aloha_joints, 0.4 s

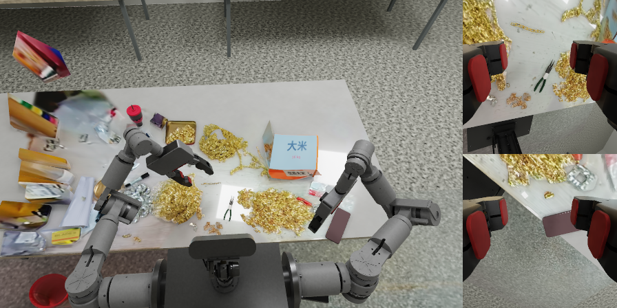R joints -20 37 57 -112 93 133 13, 300 -444 149, -1 -2 -100, 65 -76 1, 106. L joints -155 -91 127 -73 -57 102 -65, 543 110 173, 9 -46 -88, 16 -87 47, 106. Camera -147 -10 1380, 56 -3 -83, -6 -100 0
[-2.710, -1.580, 2.211, -1.279, -0.991, 1.778, -1.126, 1.00, -0.356, 0.646, 1.001, -1.953, 1.631, 2.325, 0.223, 1.00]

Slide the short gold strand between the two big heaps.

[-2.709, -1.601, 2.207, -1.254, -0.983, 1.755, -1.114, 1.00, -0.356, 0.646, 1.001, -1.953, 1.631, 2.325, 0.223, 1.00]
